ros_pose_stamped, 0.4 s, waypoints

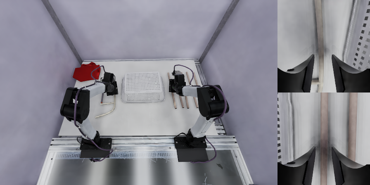R 416 -252 23, 69 2 -72, 3 -100 0, 30. L 376 217 29, 48 -5 -88, 11 -99 11, 34. Camera -114 14 860, 51 1 -86, -1 -100 -2
right_pose: {position: {x: 0.4159, y: -0.2522, z: 0.0225}, orientation: {x: -0.927, y: -0.013, z: -0.374, w: 0.004}}
right_gripper: {position: 0.0296}
left_pose: {position: {x: 0.3757, y: 0.2174, z: 0.0286}, orientation: {x: 0.967, y: 0.068, z: 0.244, w: 0.042}}
left_gripper: {position: 0.0343}

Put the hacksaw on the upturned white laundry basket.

right_pose: {position: {x: 0.4139, y: -0.2522, z: 0.0125}, orientation: {x: -0.927, y: -0.007, z: -0.374, w: -0.001}}
right_gripper: {position: 0.0297}
left_pose: {position: {x: 0.3837, y: 0.2193, z: 0.0186}, orientation: {x: 0.963, y: 0.068, z: 0.256, w: 0.045}}
left_gripper: {position: 0.0335}
